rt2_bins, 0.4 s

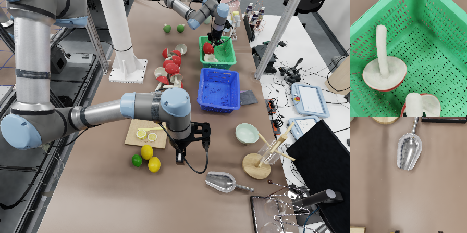R 434 -835 332, 10 -6 -99, -1 -100 5, 52. L 639 159 149, -3 21 -98, 76 -63 -16, 19. Camera 420 -1130 1011, -3 57 -82, 100 6 1

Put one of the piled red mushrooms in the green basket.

0 128 128 128 128 128 128 105 161 130 122 130 107 194 255
